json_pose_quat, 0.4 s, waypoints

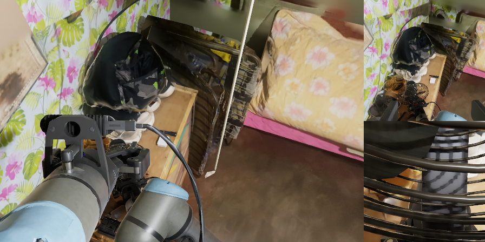R 459 233 30, 77 47 -44, 53 -85 0, 69. L 217 79 814, 70 13 -70, 18 -98 0, 87. Camera -9 -90 1313, 51 9 -85, 18 -98 0
{"right": {"position": [0.459, 0.233, 0.030], "rotation": [0.146, -0.815, -0.231, -0.511], "gripper": 0.069}, "left": {"position": [0.217, 0.079, 0.814], "rotation": [0.036, -0.920, -0.081, -0.383], "gripper": 0.087}}

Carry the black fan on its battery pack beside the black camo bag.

{"right": {"position": [0.459, 0.232, 0.037], "rotation": [0.145, -0.813, -0.233, -0.514], "gripper": 0.062}, "left": {"rotation": [0.036, -0.922, -0.079, -0.378]}}
